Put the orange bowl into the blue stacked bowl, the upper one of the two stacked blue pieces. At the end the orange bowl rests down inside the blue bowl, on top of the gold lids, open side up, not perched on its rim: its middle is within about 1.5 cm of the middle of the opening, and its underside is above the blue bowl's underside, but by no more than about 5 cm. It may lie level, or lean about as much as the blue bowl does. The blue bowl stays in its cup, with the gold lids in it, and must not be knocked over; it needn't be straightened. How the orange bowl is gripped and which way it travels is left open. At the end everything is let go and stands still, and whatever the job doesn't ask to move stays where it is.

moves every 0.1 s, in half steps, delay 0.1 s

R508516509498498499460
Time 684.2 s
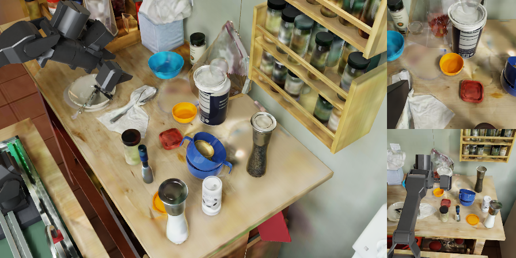C548 R458679461566562542554500416087

R518532519498498499460
R533562536496494499460
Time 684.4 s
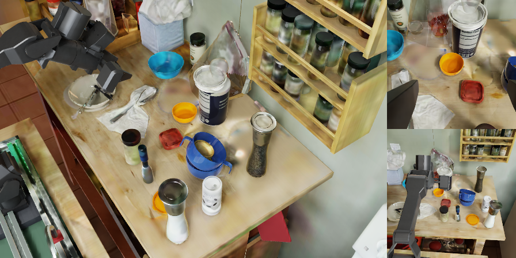C548 R460682463565562543555499417050

R540580549492490497482
R547594557490488497500
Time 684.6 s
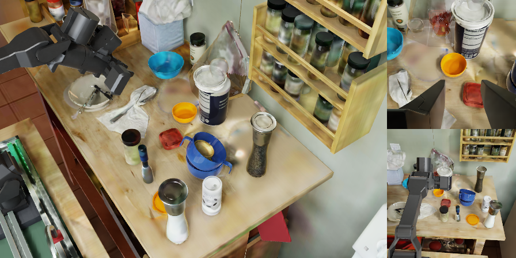C548 R464690468564563543558497418031

R552594558488486496500
R552594558488486496500
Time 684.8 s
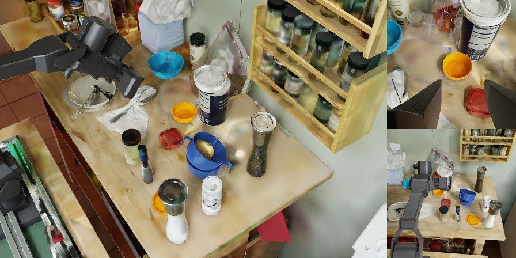C548 R469699474563564544561493421032

R552594558488484496500
R550596559488484496500
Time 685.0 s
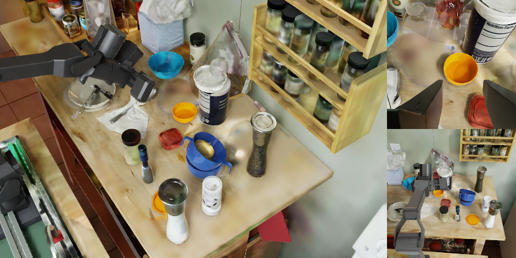C548 R474709479562565544565489425032

R550596556489486494500
R546588548492490497500
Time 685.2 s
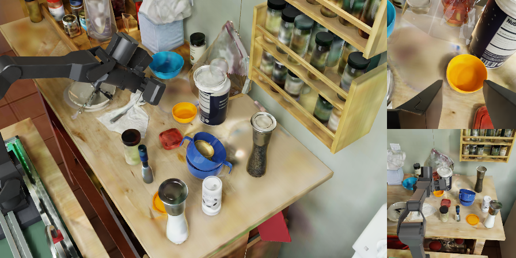C548 R479719485560566545569485429032

R542578540494492498500
R529556528
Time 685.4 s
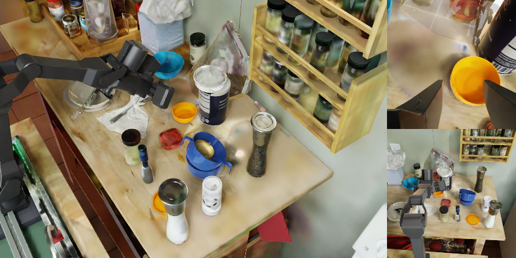C548 R483727489559567545571483432032

R521540519
R510518510
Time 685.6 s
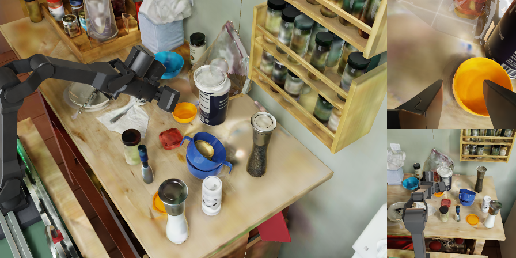C548 R485732491559567545572483432032

R505506504
hold
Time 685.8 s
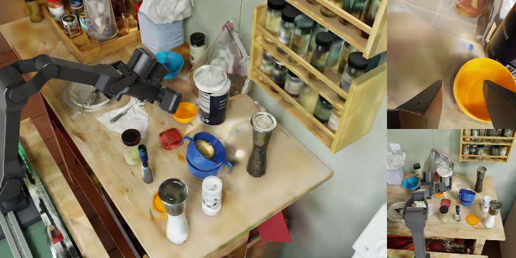C548 R485733491559567545572483432032

hold
R505518504
R512536507
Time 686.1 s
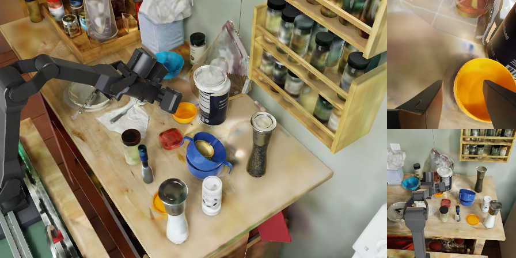C548 R486734492559567546572483432032

R516544512
R519542512
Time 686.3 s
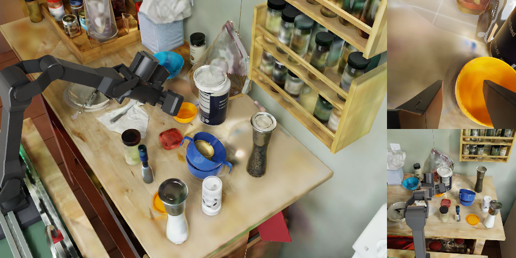C548 R487739493559567545572483432032

R515532509500500500492
R511524509501500498492
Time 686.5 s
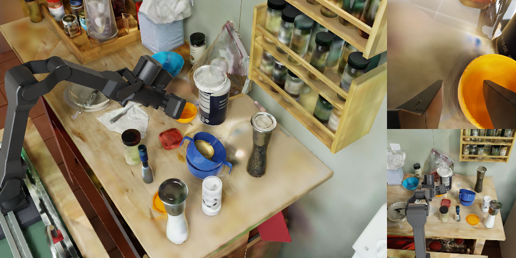C548 R489742494559567545572483432027

R506512505501500498473
R502504501500500500480
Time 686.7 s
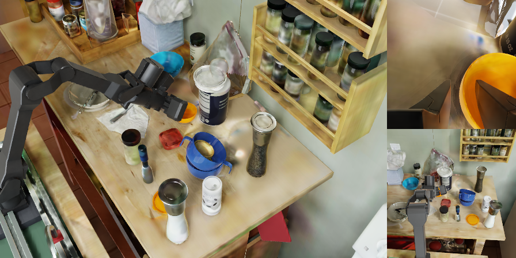C548 R490744494559566546572483432013

R500498500500500500487
hold
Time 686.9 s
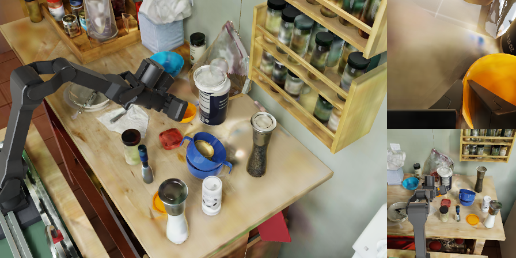C548 R489744494559566546572483432002

hold
hold
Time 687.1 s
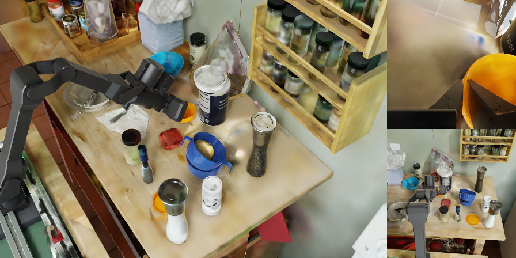C548 R489744494559566546572483432002

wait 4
R493484487
R485466471
R483438444501514506498
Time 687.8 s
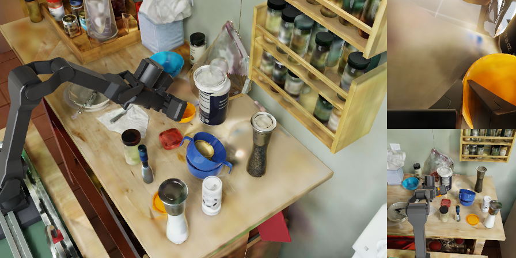C548 R488741492559566546571483432002

R484418427502526514498
R500404419504536521498
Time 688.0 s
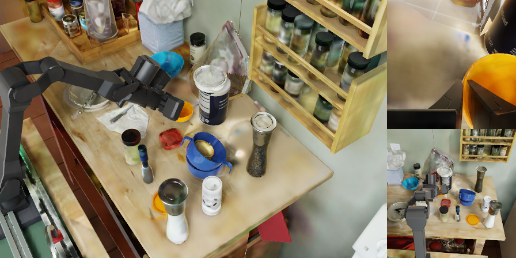C548 R486733485560569541567486427002

R515402415507542523498
R541406418507544523498
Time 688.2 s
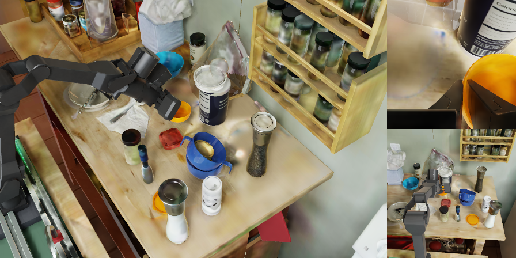C548 R488723477559573534557492418002

R560410422508546526498
R580434426508542526498
